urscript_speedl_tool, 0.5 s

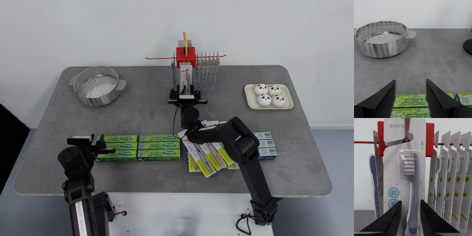R 34 727 657, 3 -16 99, 100 0 -3, 20. L -317 710 397, 2 35 94, 100 0 -2, 33. Camera 918, -2 83 56, 100 2 0

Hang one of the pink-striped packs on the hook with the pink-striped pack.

speedl(in_tool([-0.006, 0.000, 0.017, 0.01, 0.11, 0.00]), a=5) # right
rq_move(255) # right
speedl(in_tool([0.000, 0.000, 0.000, 0.00, 0.00, 0.00]), a=5) # left
rq_move(161) # left
